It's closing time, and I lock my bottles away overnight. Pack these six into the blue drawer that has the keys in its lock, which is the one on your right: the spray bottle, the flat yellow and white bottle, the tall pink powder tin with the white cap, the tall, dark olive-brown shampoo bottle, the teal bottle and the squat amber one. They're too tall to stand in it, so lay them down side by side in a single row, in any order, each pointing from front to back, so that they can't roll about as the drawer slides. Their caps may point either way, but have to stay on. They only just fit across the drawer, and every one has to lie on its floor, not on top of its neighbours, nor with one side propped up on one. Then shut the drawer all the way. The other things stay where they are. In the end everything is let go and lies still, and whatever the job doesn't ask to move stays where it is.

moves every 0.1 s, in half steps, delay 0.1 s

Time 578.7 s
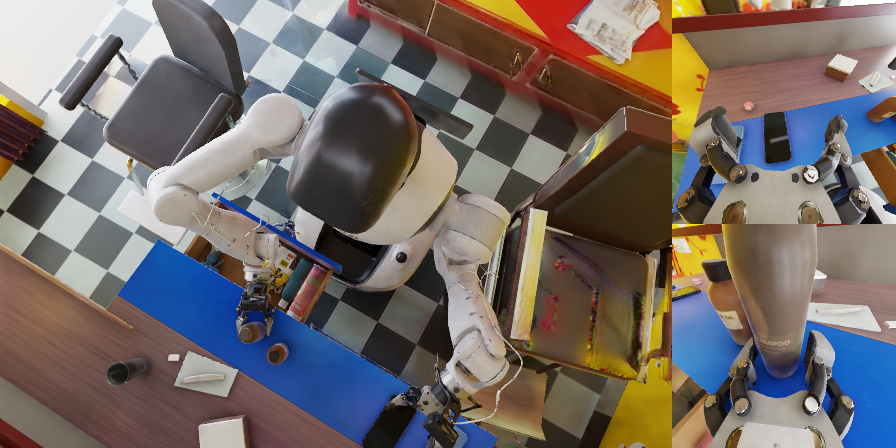C579 R447797226495502400400498505068e410725311 L541759175432526432430501571120e586783284

hold
hold
R498500499500500500460
R497500501500500500460
R497500501500502500460
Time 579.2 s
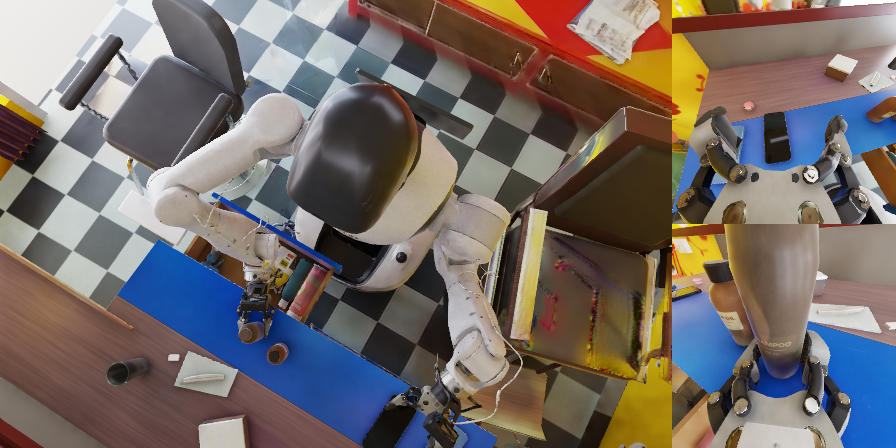C579 R447797226495502400400498505056e410725310 L541759175432526432430501571120e586783284

R500500500500502500460
R500500500500500500460
R502500501501500498460
R502468501
R500436500
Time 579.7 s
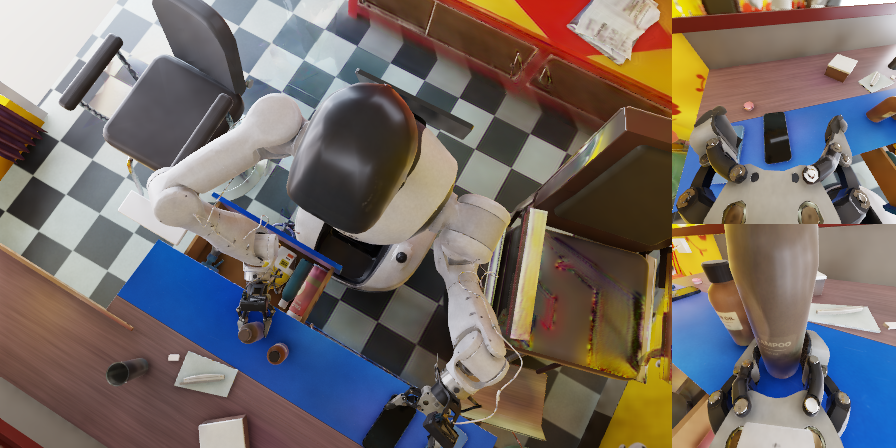C579 R447796226495503400400499505056e410724310 L541759175432526432430501571120e586783284

R498444496
R497476498
hold
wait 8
R500502523514496504490
R501504549531492507490
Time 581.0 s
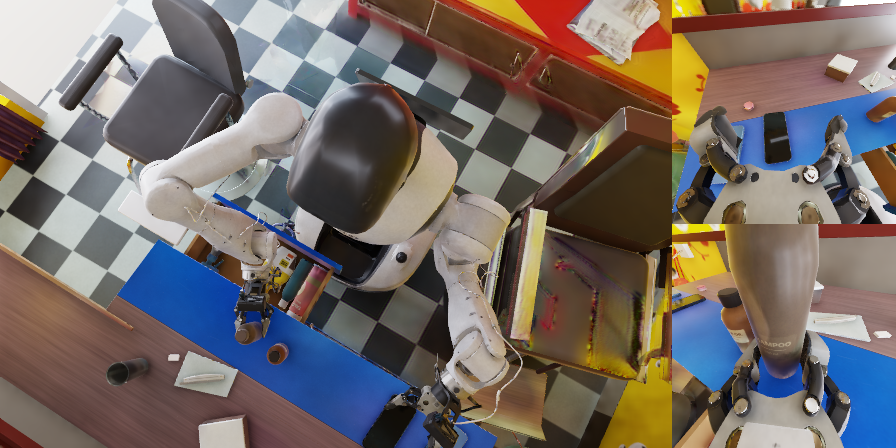C579 R447789227495505400400498505056e409716313 L541759175432526432430501571120e586783284

R502500564537490508490
R502498564535488507490
R500500563535490507490
R498500562536490510490
R501502557534490509490
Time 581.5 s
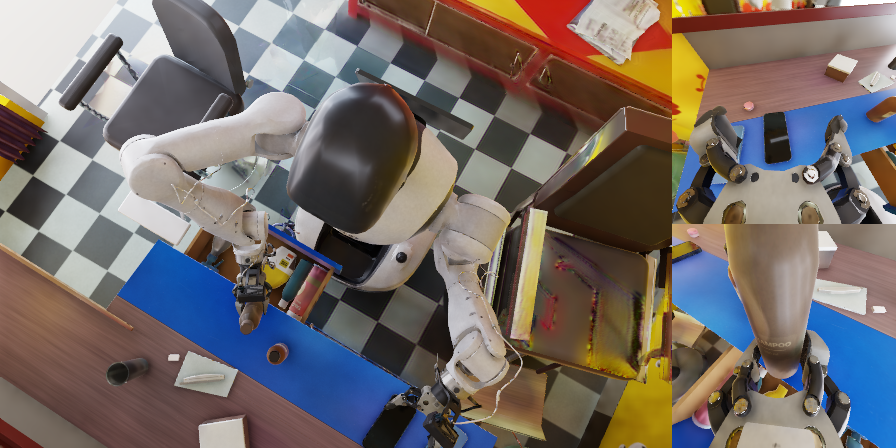C579 R447792243502537407400493495056e409696319 L541759175432526432430501571120e586783284

R501504554530490508490e522432522
R500512551530490508490e521444519
R498516550531492507490
R496522549531492507490
R495530551533490508490
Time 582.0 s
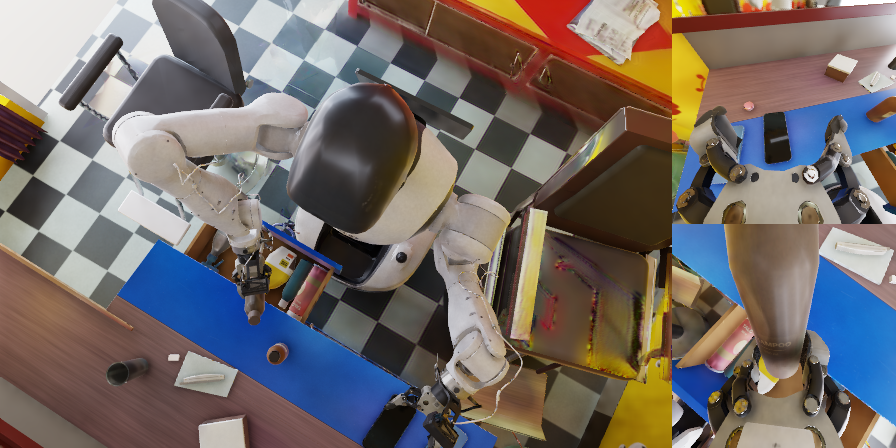C579 R447795258506562422402490484056e415681322 L541759175432526432430501571120e586783284

R496538558534490509490
R495540560536490510490
R497542563538490511490
R497540563535492511490e519494479
R499526541523494509490e507500488
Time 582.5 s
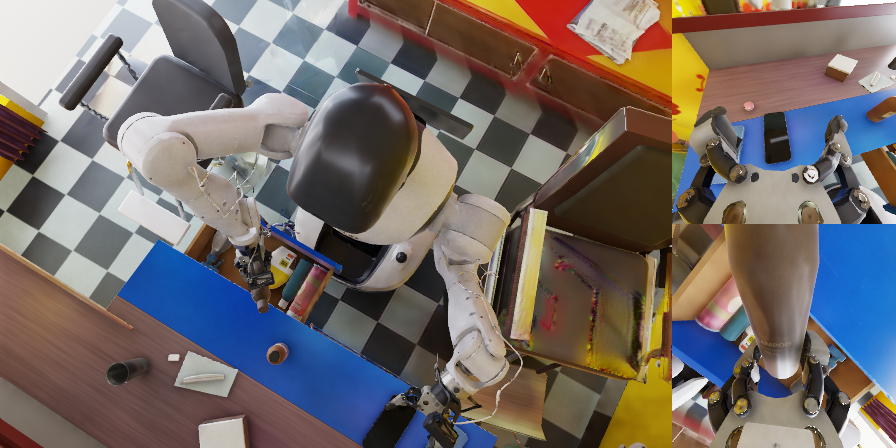C579 R446805273506584446404489473056e422674318 L541759175432526432430501571120e586783284

R502530540522494506490
R499540553530494508490
R499532541524496507490
R498532534524498507490
R492542542530500508490
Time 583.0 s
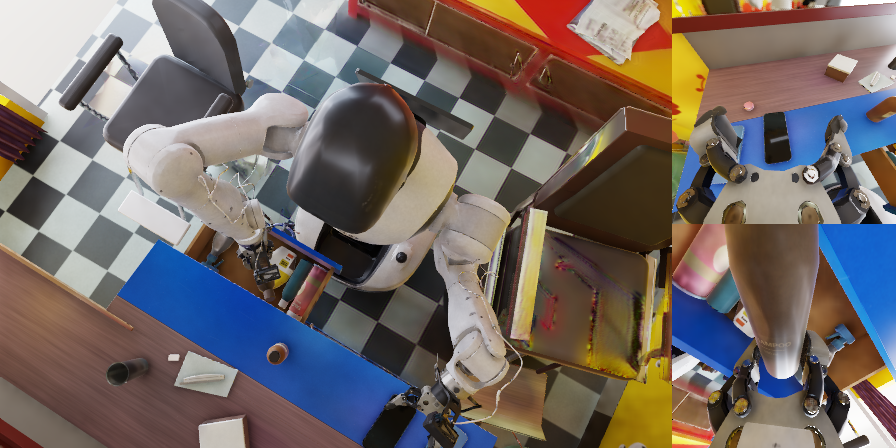C579 R446812284501594465406489468056e425675312 L541759175432526432430501571120e586783284

R488550540530504508490
R485550529528510507490e497542466
R483544520522518506490e488542477
R483536513516522505490
R485526514511526504490
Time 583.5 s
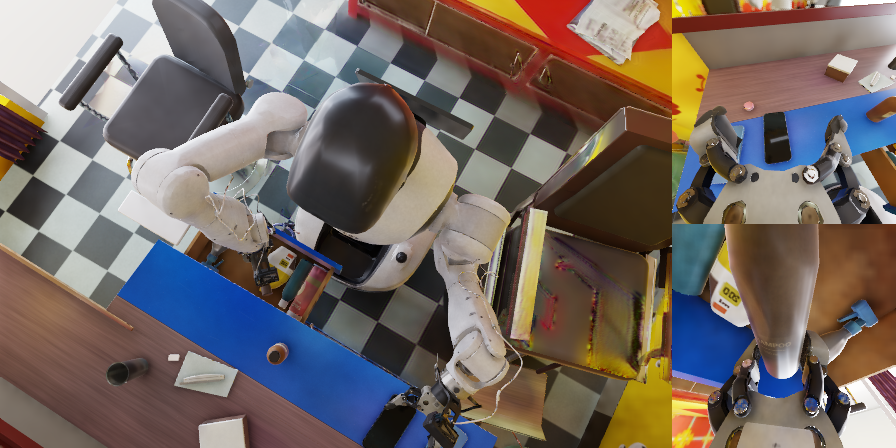C579 R442823292493599487404490475056e426682305 L541759175432526432430501571120e586783284

R486518512507530504490
R487512513501530503490
R489508514499530502490
R492508518497530501490
R493508516497530501490e462522533
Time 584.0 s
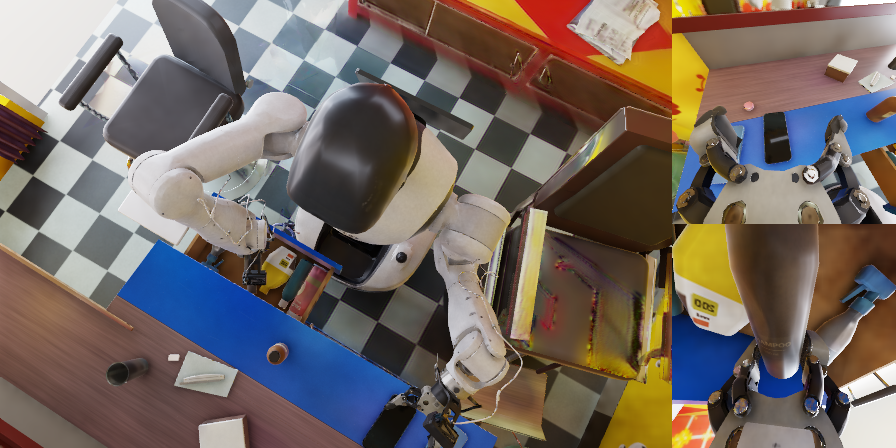C579 R438826294487599491401486500056e421687307 L541759175432526432430501571120e586783284

R494508518498530499490e461524535
R495508516497530498490
R494512518498530496490
R496518519500530496490
R495526520503530495490
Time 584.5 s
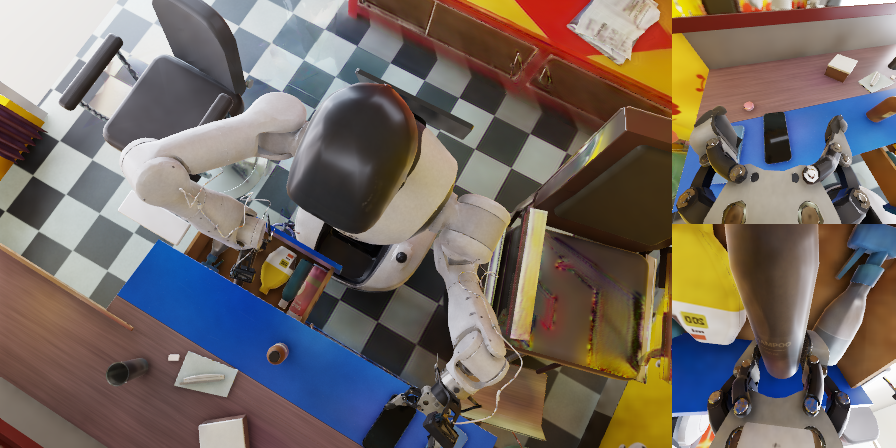C579 R436828297485599492405488527056e413693314 L541759175432526432430501571120e586783284

R497532521504530493490
R497540524510528492490
R498542522511524490490
R501530514509516493490e487534511
R501526510508506495490e492528502
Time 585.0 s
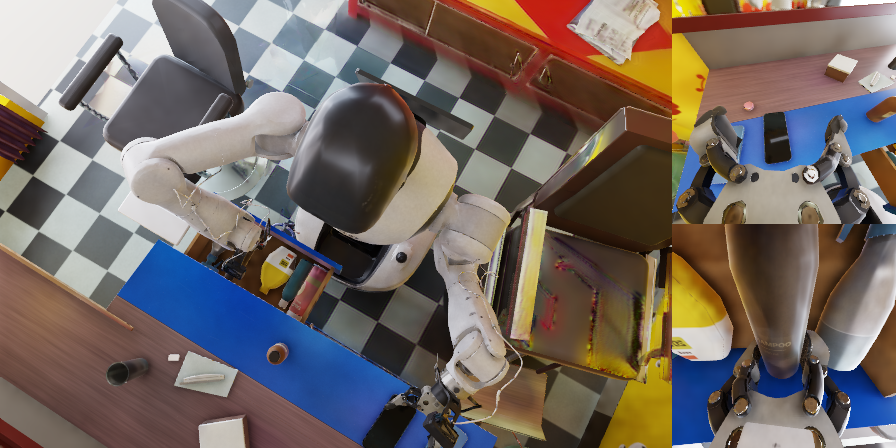C579 R435835301490599501413491548056e408700317 L541759175432526432430501571120e586783284

R504526505508502495490
R502520504507500497490
R497510505
R490504508
R486504512
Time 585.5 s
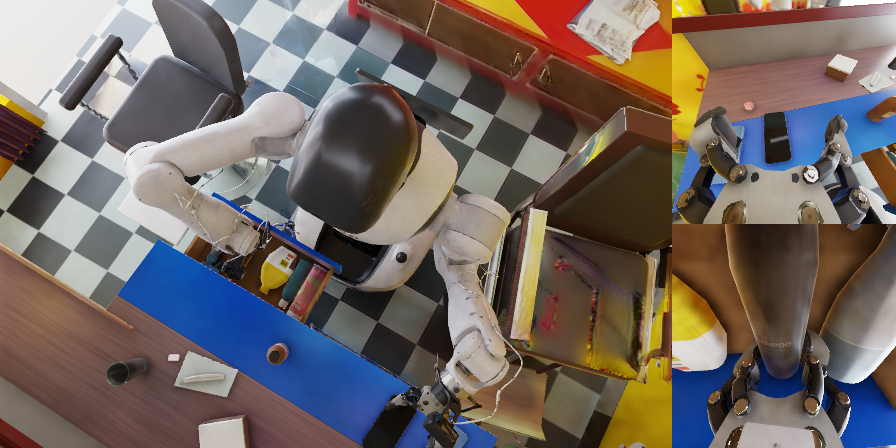C579 R435839303492600505413491549056e407704317 L541759175432526432430501571120e586783284

R485502510
R485502510
R486500508
R491500507
R496500502
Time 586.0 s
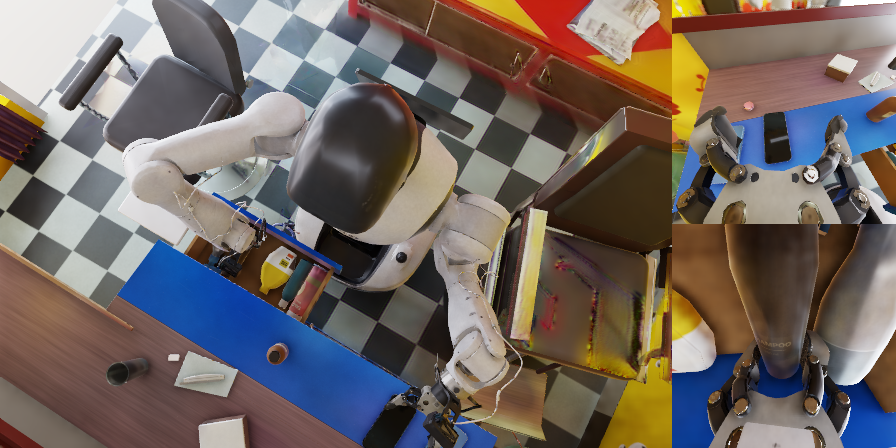C579 R432839304492600505413491549056e407704318 L541759175432526432430501571120e586783284

hold
hold
R499502502500500500514
R499502502500500500507
R499502502500500500505
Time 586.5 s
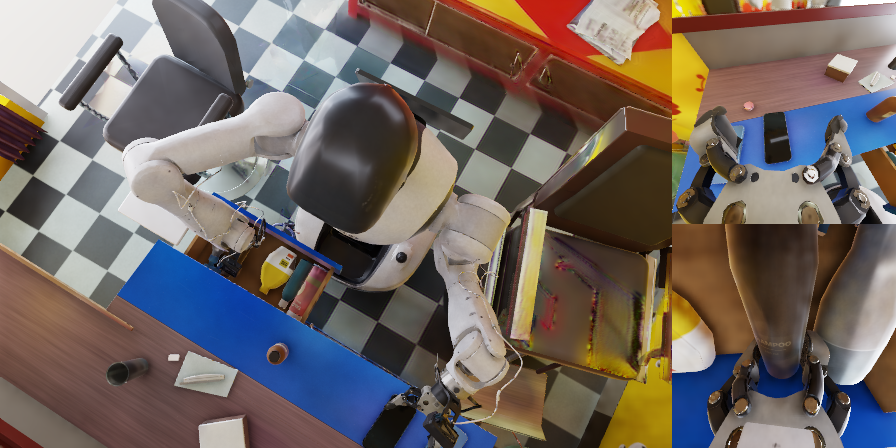C579 R431839305492600505413491549060e407703319 L541759175432526432430501571120e586783284

hold
hold
hold
R502466497
R504430493
R514432476485496502500
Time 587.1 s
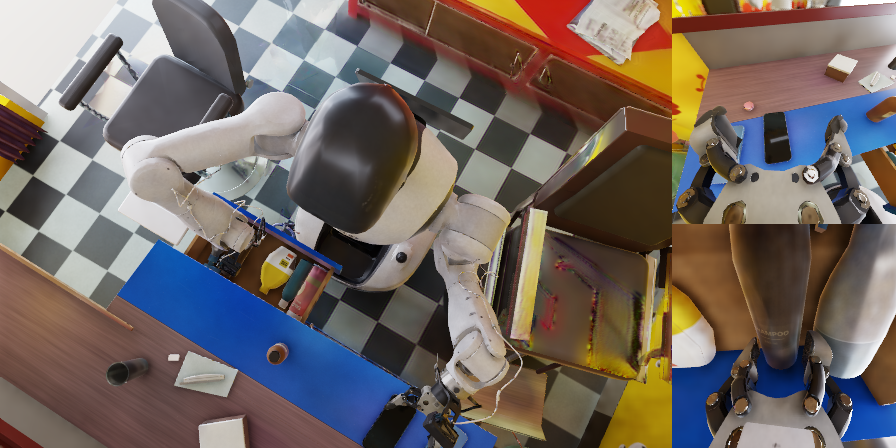C579 R432836305493600506413491549062e407701320 L541759175432526432430501571120e586783284

R522452467472490504500e490472548
R520478486483492501500
R509492496
hold
hold
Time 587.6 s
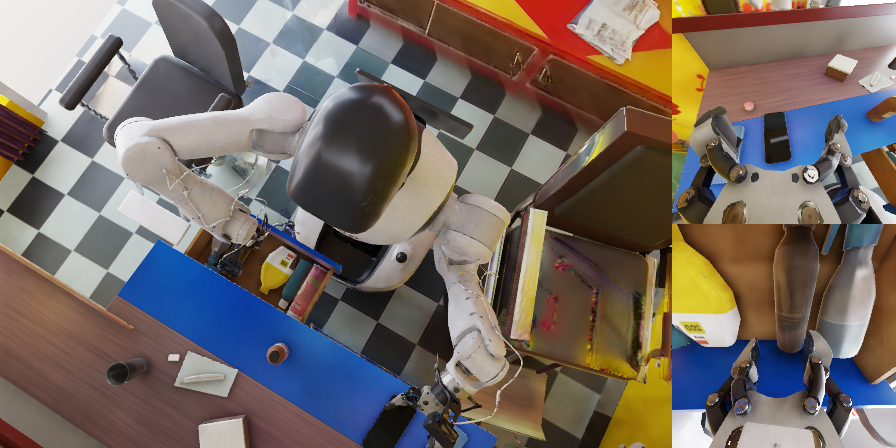C579 R434828301491599493411495546062e406695327 L541759175432526432430501571120e586783284

R512482477484494500500
R522466455468488502500
R528458445464486502500
R528460442464486502500
R525460438467486501506
R526462441467486501506
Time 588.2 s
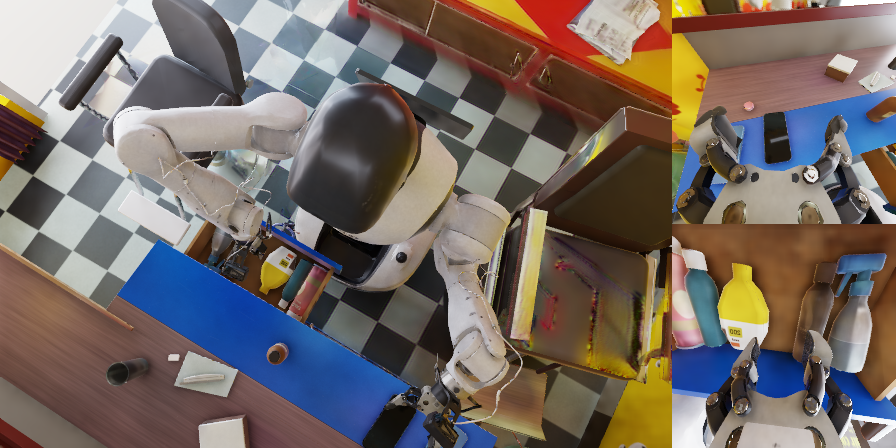C579 R439820288491594466407504536063e405693332 L541759175432526432430501571120e586783284

R516474461478490501500e493506516
R519476465479490499500e493510516
R522468448471488502500
R518476462478492501500
R520476463478492501500
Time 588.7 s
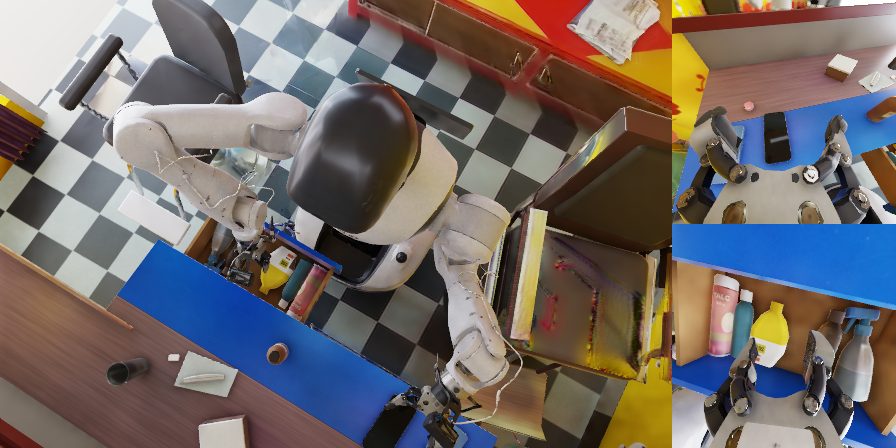C579 R443812275494583444404510525067e404695335 L541759175432526432430501571120e586783284

R524466447471488502500
R532458442466486503506
R531458444465486505506
R533460448466488506506
R533462445465490507500e493542484
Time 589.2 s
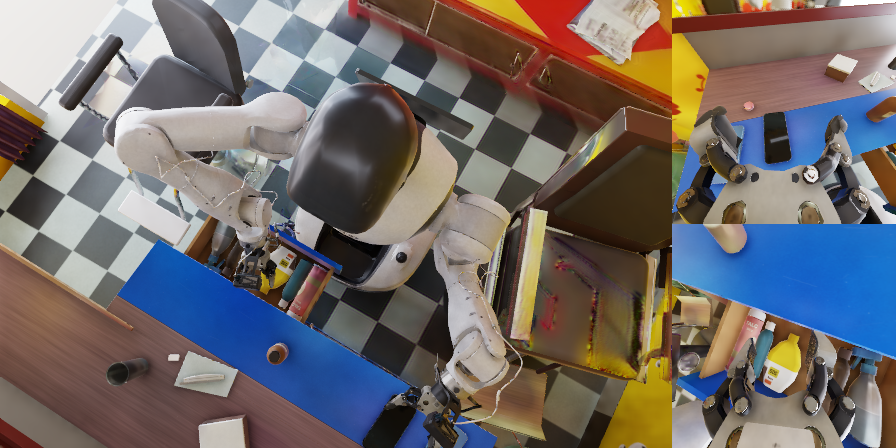C579 R449802261498563422401511512073e403699333 L541759175432526432430501571120e586783284

R532470442464490506500e494552478
R528478442465490505500
R526488441465490507505
R526490436465490507505
R519500465482494503500
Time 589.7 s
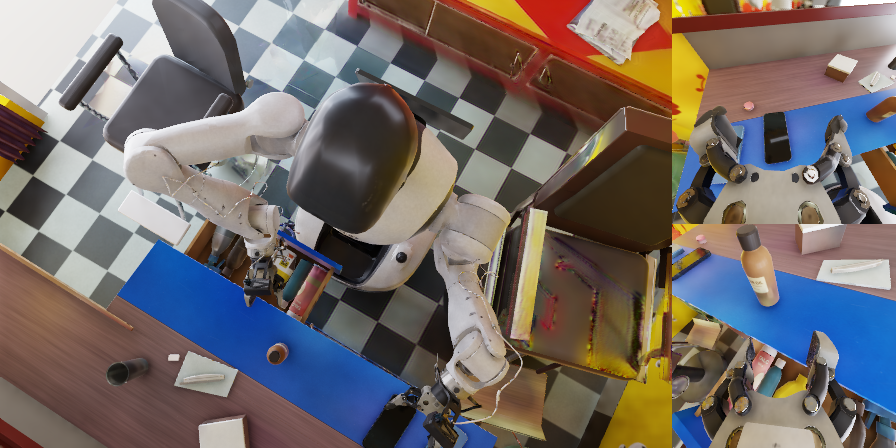C579 R455794245502534406400506500077e403710326 L541759175432526432430501571120e586783284

R515500467482496503500
R515496460476494505500
R516500461479494504500e522524451
R512502477489496503500e520504458
R513502482492496502500
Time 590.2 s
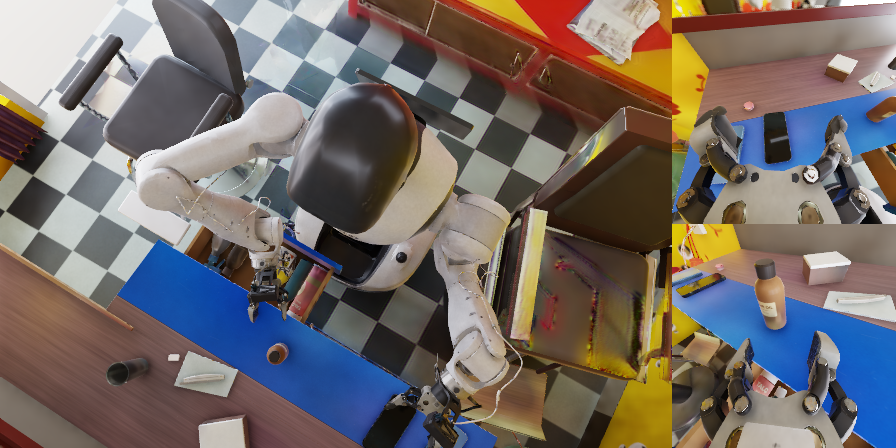C579 R458793236505516401400502495079e406718317 L541759175432526432430501571120e586783284

R510500480489496503500
R510500480489496503500
R510500483492498502500e518504469
R509500485493498500500e519502467
R511500486492496502500
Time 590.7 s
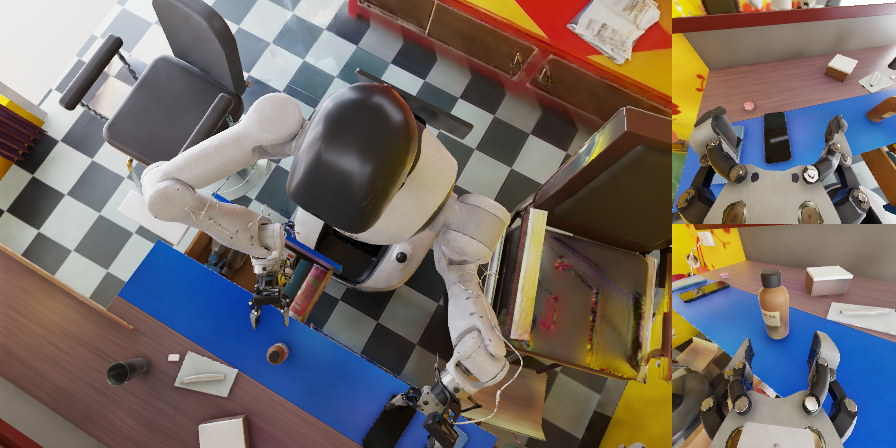C579 R460792231507508401400500493079e409720312 L541759175432526432430501571120e586783284

R504500486492498502500
R507502488493498500500
R507500492
R507502497e506498490
R505500499e505494491
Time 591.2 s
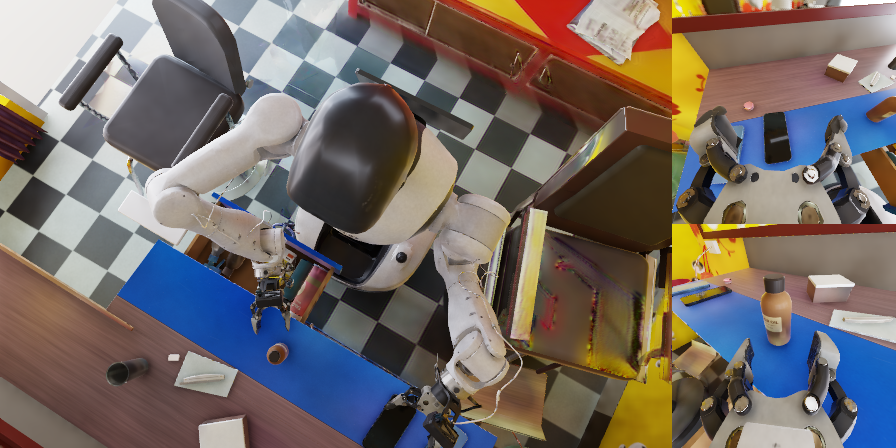C579 R461792229508502400400498492079e411722309 L541759175432526432430501571120e586783284

hold
hold
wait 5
R504510474
R510516452
R510514455
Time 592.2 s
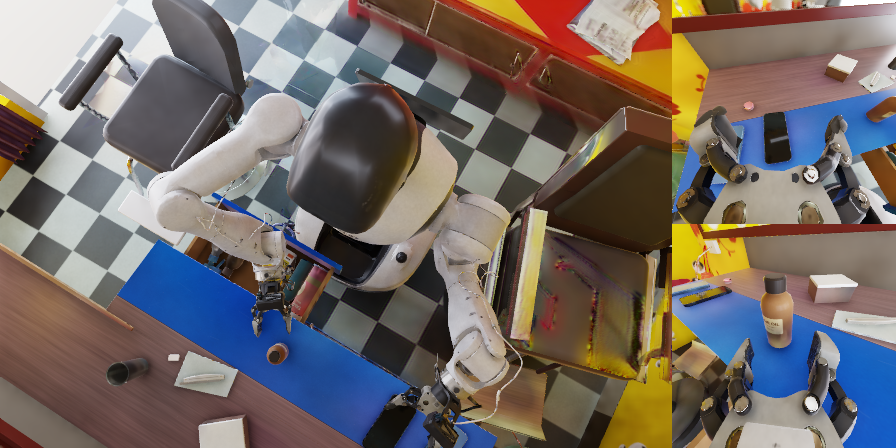C579 R461793225508502400400498492079e413722306 L541759175432526432430501571120e586783284

R510514464
R508514467e525498470
R509510473e528494468
R509506477
R504504481
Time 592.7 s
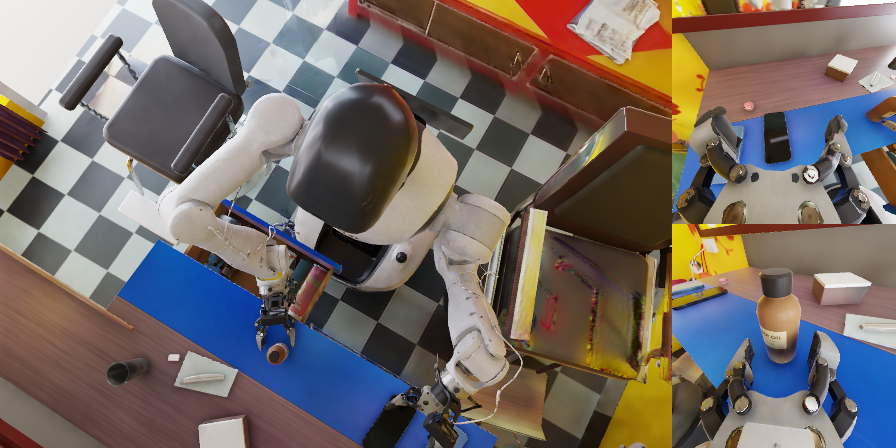C579 R463796217508502400400499492079e419723299 L541759175432526432430501571120e586783284

R502504489
R502506492503498499487e514492485
R502506489503498499487e517490482
R502498485499500502491
R502500485
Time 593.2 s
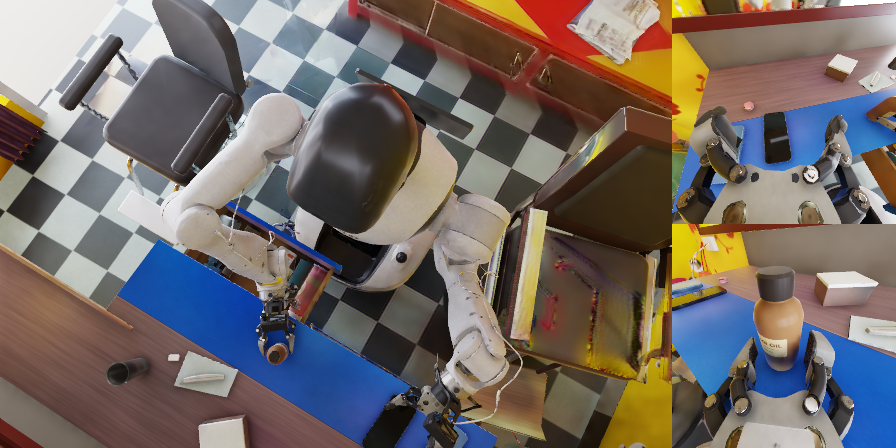C579 R464797214509503400400499491068e422722296 L541759175432526432430501571120e586783284

R503500488
R502504497e511494490
Re510494492
hold
hold
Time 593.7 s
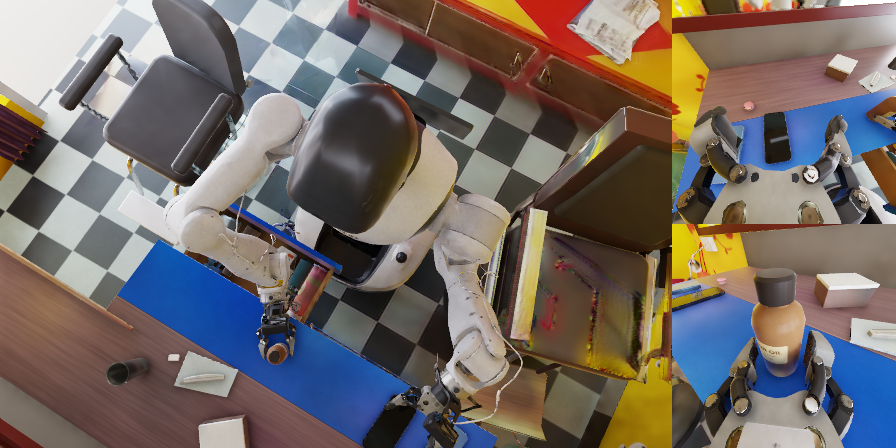C579 R464797212509503400400499491067e424722295 L541759175432526432430501571120e586783284

hold
R500500500500500500460
R500500500500500500460
R500500500500500500460
R500500500500500500460
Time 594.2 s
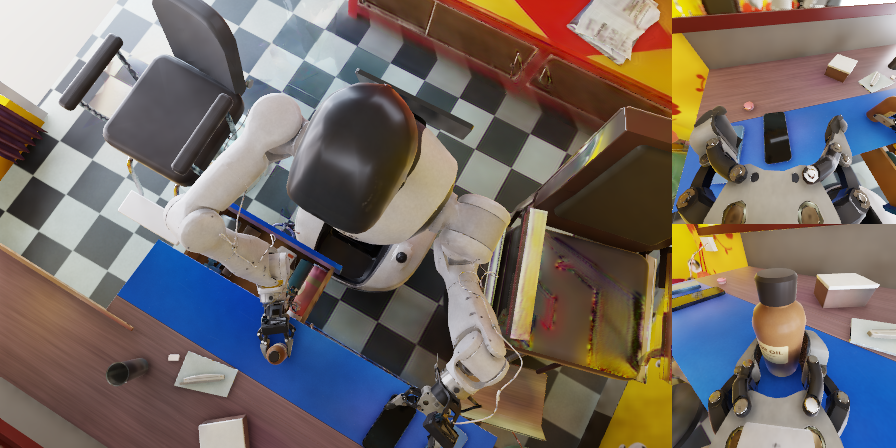C579 R464797212509503400400499491053e424722295 L541759175432526432430501571120e586783284

R500500500500500500460
R500500500500500500460
R500468500
R500436500
R498444496
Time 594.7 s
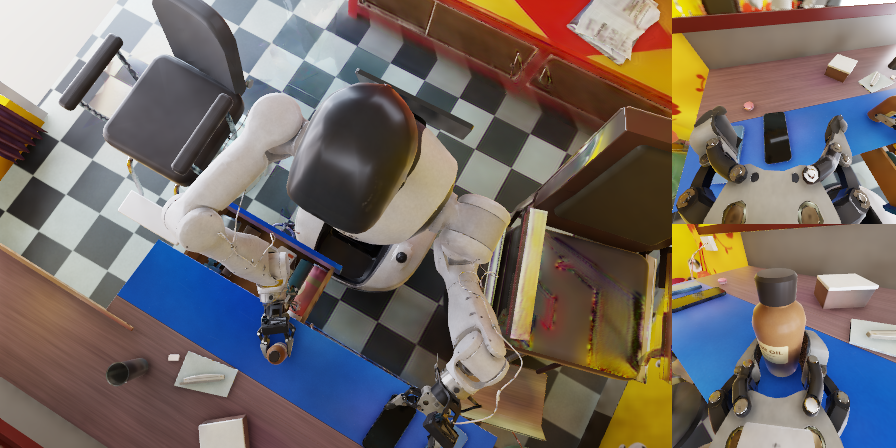C579 R464794212509503400400499491053e423720295 L541759175432526432430501571120e586783284

R498476496
hold
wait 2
R496502530514502497490
R492504560527504490490
R491496555521504492490
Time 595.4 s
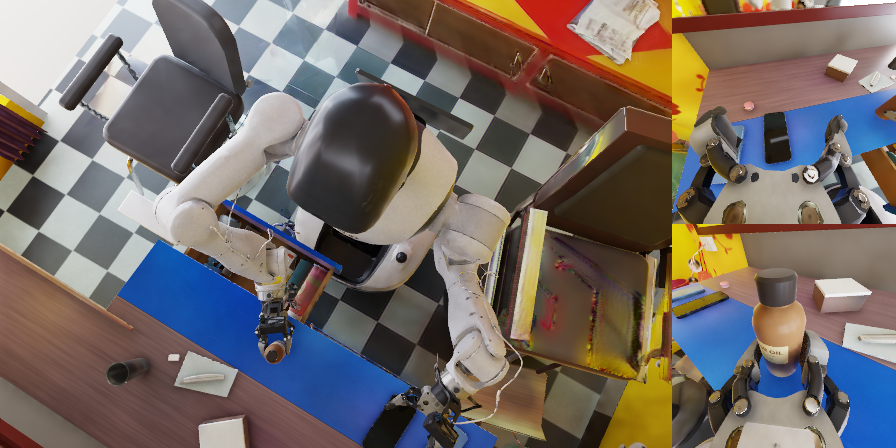C579 R464790216508509401400501492053e421712297 L541759175432526432430501571120e586783284

R491496555521504492490
R490502564527506490490
R492498553521504492490
R492498553521504492490
R488502563529506490490
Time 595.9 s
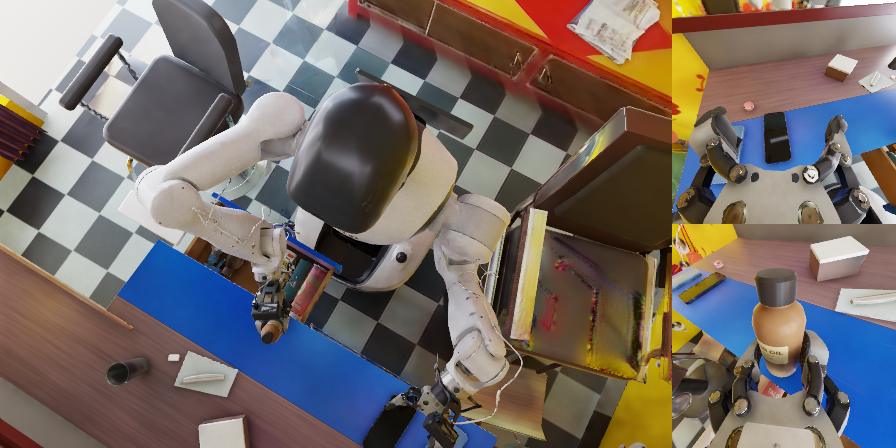C579 R462791230506529405401510497053e416702305 L541759175432526432430501571120e586783284

R492500553524506491490
R491500550520504493490
R488512563527506490490
R488508551521506492490
R489512547521504492490e485482540
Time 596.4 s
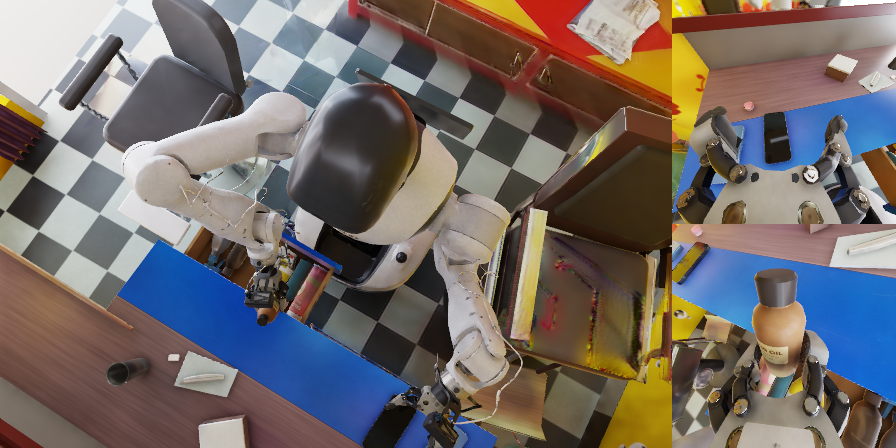C579 R460793246504551414402518505053e413692314 L541759175432526432430501571120e586783284

R485526556527504490490e484484542
R486522547521506492490
R485526545520506493490
R484534554524506491490
R485532549523506493490
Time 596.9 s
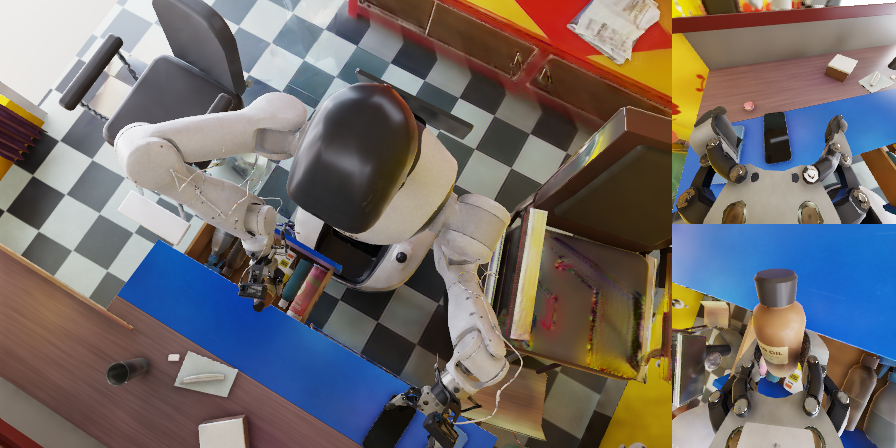C579 R457800258506567426404523514053e411688322 L541759175432526432430501571120e586783284

R485530549523506493490
R485534556526506492490
R485532552523508493490
R487534550523508493490e490504520
R485538556526508492490e489506519
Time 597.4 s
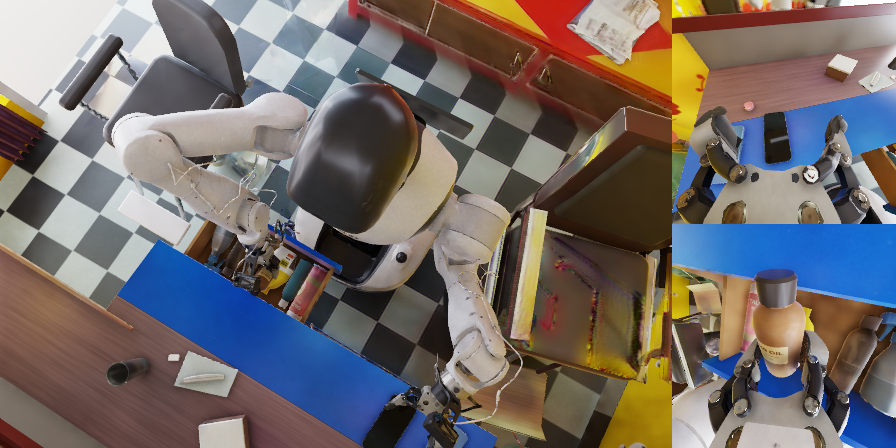C579 R454808272507581442407526524053e410687325 L541759175432526432430501571120e586783284

R482534550523508493490
R481538547524508491490
R479544548528508491490
R481538540522506494490
R484540539523506493490
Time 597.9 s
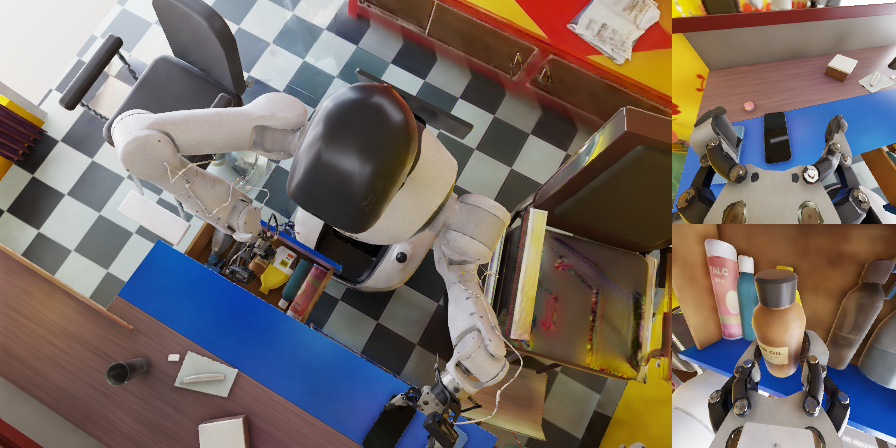C579 R450818285511592461410526536053e408689327 L541759175432526432430501571120e586783284

R484550546529506490490
R485544537525504494490
R487542530519502495490e493530489
R493540528520502493490e492532490
R493538524518504492490
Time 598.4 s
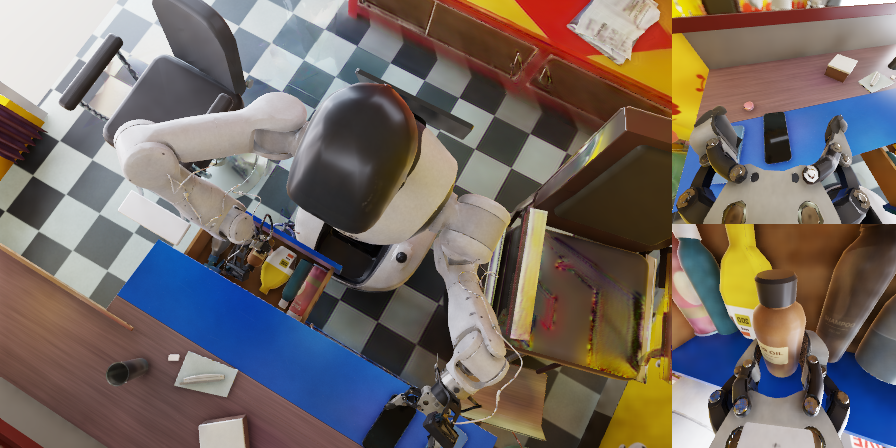C579 R447828294516597480414523545053e408694323 L541759175432526432430501571120e586783284

R496524514512502495490
R499520506509500496490
R501522503508500495490
R502516501
R500512504
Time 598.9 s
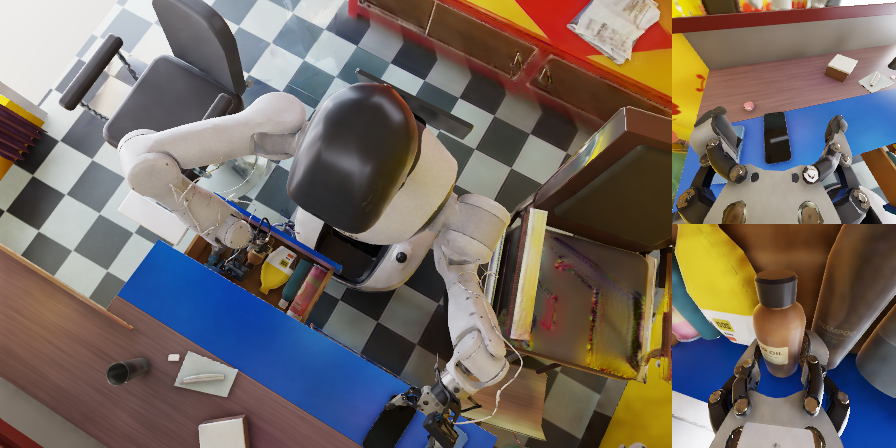C579 R446834296520597489415523548053e407699321 L541759175432526432430501571120e586783284

R498512503
R495516504
R495516504
R494516506
R495514504
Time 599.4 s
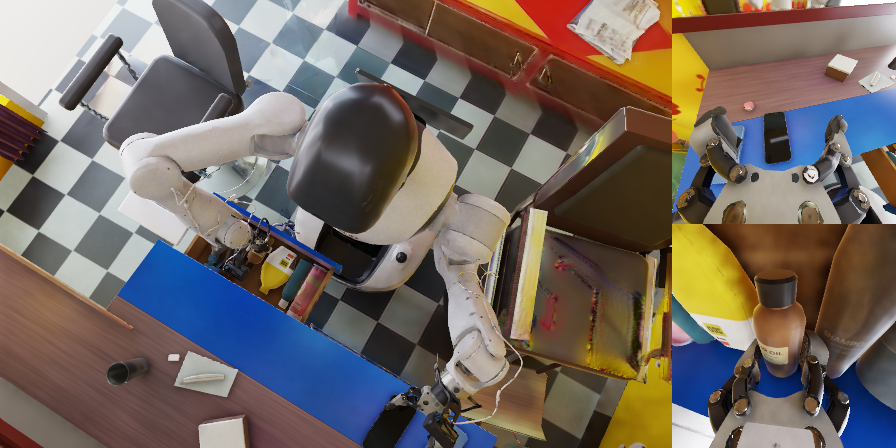C579 R445837297520597490415523548053e407701320 L541759175432526432430501571120e586783284

R496508502
R499504502
hold
hold
R499502502500498500514
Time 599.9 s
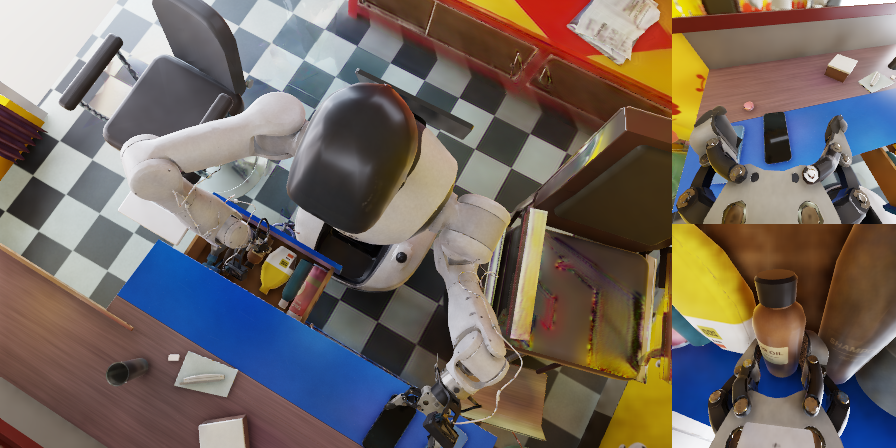C579 R444838297520597490415523548053e407702320 L541759175432526432430501571120e586783284

R499502502500498500507
R499500502500500500505
hold
hold
hold
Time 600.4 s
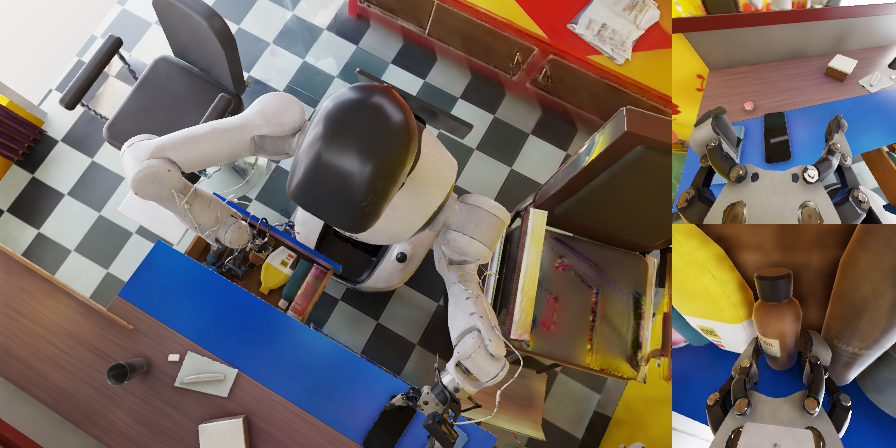C579 R444838297520597489415523548060e407702320 L541759175432526432430501571120e586783284

R492466502
R484434504
R475432499486502503500
R473448498475504506500
R476454505471506506500
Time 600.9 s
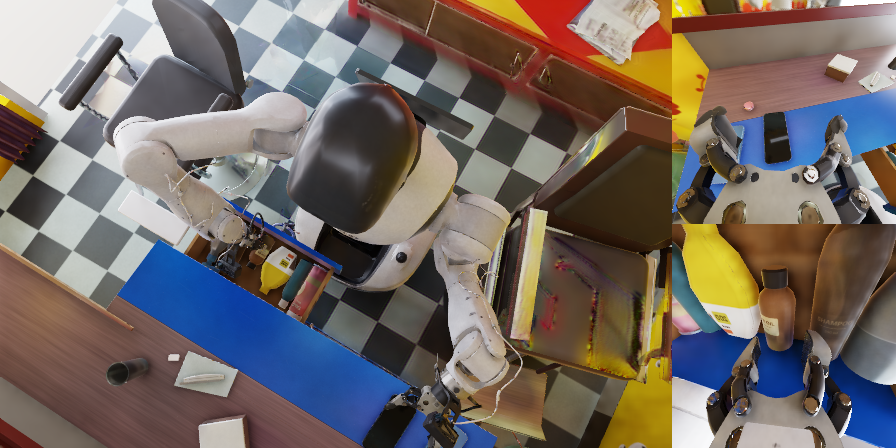C579 R441828298519597484415524547060e407693328 L541759175432526432430501571120e586783284

R473452503468506507500e493468591
R472450504465506507500e498470594
R472448504463506508500
R472448509463506508500
R469450509465508507500
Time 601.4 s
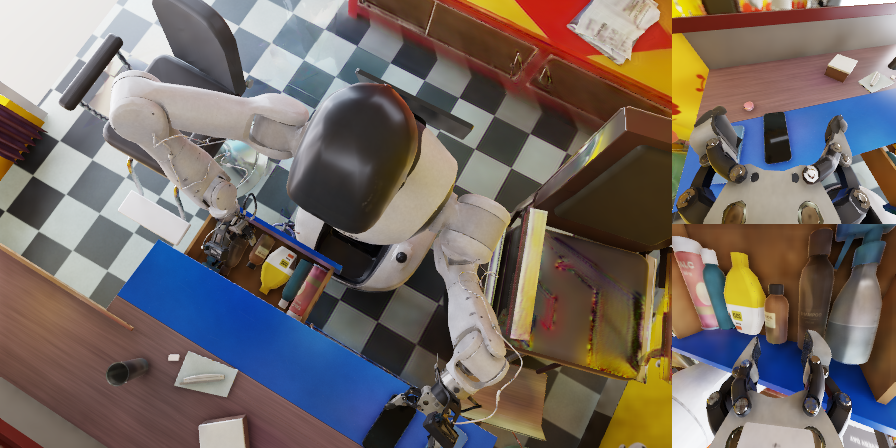C579 R433817299511589455414531541060e406685346 L541759175432526432430501571120e586783284

R470452512465508507500
R471452510465506507500
R471452513465506507500
R468452511465508507500e507496544
R482474508479506504500e504502533
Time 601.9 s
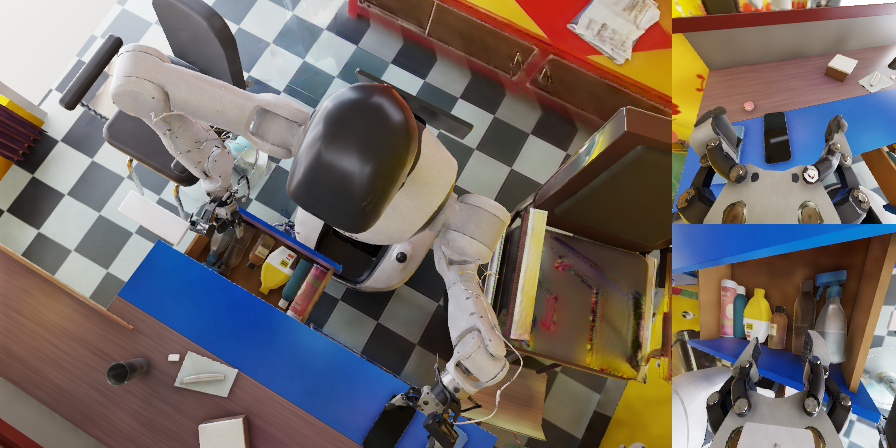C579 R426804301503571429414537534060e409680356 L541759175432526432430501571120e586783284

R492492502495502501500
hold
hold
hold
hold
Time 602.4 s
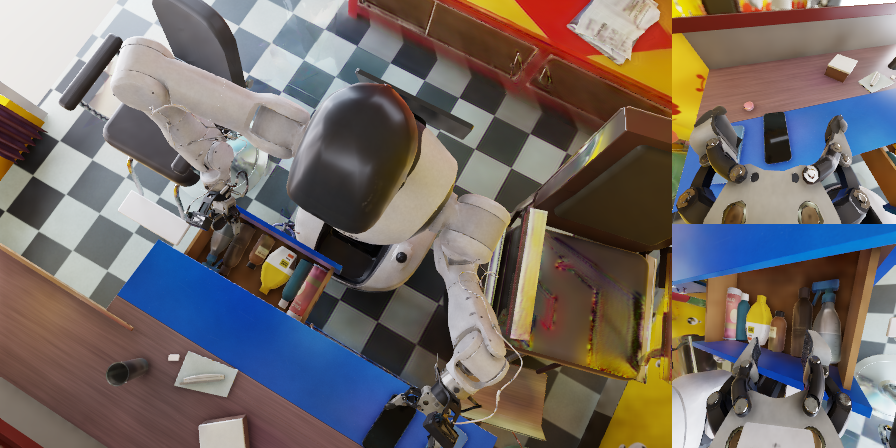C579 R424802302501567426414538533060e410680359 L541759175432526432430501571120e586783284

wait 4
R509496528496500507488
R517494557491498515488
R521498566492498514492
R525504568493500512486
R527506572494502515487
